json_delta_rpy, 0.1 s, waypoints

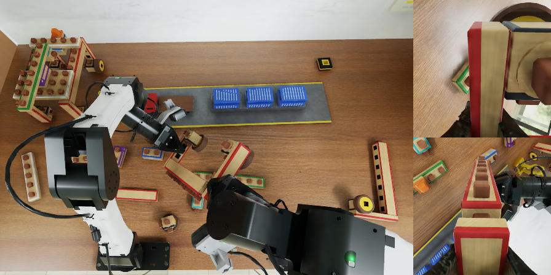R 138 20 305, 48 44 -76, 35 70 62, 31. L 285 121 111, -35 -71 -61, -44 -45 77, 15. Camera 60 36 785, 36 1 -93, 0 -100 -1

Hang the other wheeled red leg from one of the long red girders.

{"right": {"position": {"x": -0.8, "y": 1.9, "z": -3.0}, "rotation": {"roll": -0.3, "pitch": 0.1, "yaw": 0.3}, "grip": 0.00}, "left": {"position": {"x": -0.2, "y": 0.2, "z": 0.1}, "rotation": {"roll": 0.3, "pitch": -0.3, "yaw": -0.2}, "grip": 0.00}}
